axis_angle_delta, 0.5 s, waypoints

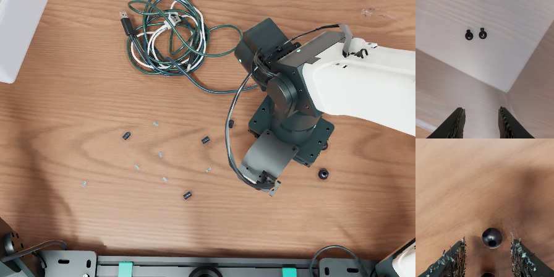R 203 -114 29, -3 -1 -100, 52 85 -2, 34. L 365 407 202, 16 7 -99, 27 -96 -2, 28. Camera -8 -9 685, 32 2 -95, 3 -100 -1

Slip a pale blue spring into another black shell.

right position: 0.3 0.1 0.3; rotation: 0.36 -0.81 0.46 1.3; gripper: 3.5
left position: -12.4 -9.8 -2.2; rotation: -0.08 0.18 -0.98 26.3
